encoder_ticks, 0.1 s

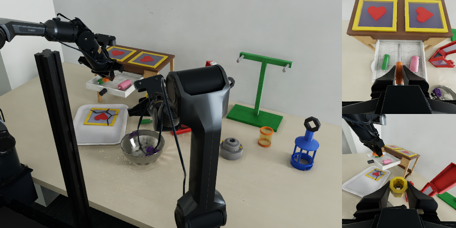R joints 49 91 -36 10 -36 -15, 323 -6 188, 74 60 -29, 66 -74 15, 38. L joints -20 91 -69 16 44 -31, 391 202 191, 52 2 -85, 4 -100 -1, 16. Camera -442 -448 706, 75 37 -54, 44 -90 0
2604,3086,1640,2160,1640,1876,38,1824,3084,1268,2232,2544,1698,16

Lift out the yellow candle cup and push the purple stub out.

2585,3077,1648,2103,1602,1771,0,1823,3092,1299,2278,2464,1662,0
